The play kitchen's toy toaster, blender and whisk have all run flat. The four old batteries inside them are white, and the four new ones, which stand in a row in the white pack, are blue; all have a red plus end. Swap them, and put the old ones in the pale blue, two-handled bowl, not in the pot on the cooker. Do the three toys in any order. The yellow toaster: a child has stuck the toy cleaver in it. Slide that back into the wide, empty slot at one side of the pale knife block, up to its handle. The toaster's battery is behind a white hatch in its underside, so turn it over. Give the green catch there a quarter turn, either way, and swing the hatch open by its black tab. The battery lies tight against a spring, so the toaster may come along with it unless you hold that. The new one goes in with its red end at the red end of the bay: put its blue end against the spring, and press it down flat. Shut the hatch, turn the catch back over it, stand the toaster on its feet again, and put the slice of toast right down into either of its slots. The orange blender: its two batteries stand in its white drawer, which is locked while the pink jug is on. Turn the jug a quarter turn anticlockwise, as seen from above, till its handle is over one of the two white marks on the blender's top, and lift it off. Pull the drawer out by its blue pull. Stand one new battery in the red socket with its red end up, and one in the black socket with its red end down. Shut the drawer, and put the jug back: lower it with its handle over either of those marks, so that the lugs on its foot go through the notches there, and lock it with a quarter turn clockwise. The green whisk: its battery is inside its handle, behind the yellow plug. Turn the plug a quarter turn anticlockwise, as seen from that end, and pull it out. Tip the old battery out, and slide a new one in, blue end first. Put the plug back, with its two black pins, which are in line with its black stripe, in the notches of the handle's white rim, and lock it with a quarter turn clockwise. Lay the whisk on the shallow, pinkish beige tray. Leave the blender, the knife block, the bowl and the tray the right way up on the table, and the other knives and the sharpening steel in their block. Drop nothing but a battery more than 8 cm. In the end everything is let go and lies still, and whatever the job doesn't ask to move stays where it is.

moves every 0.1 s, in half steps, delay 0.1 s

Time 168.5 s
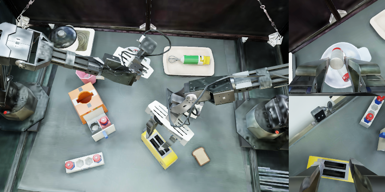C566 R509680291464587466430500572042 L494694383507560580417460538026

L505510510
L501508510
L501506510
L499506510
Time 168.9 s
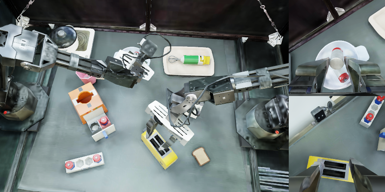C566 R509680291464587466430500572042 L495698383508560580416460538026

L499506510
L499506510
L499500510
L497500510
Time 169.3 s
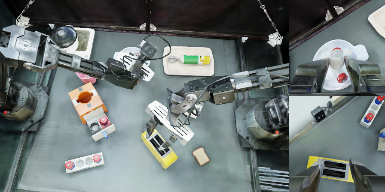C566 R509680291464587466430500572042 L495699383508559580416460538026

L495500510
L495500508
L495498508
L495498508
L496500506
L496500506
L496500506
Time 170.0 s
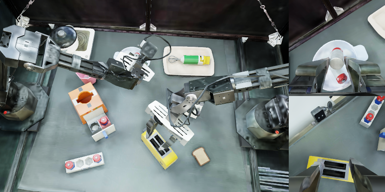C566 R509680291464587466430500572042 L495699384508559581416460538026

L498498506
L498500506
L498500506
L498498506
L498500504
hold
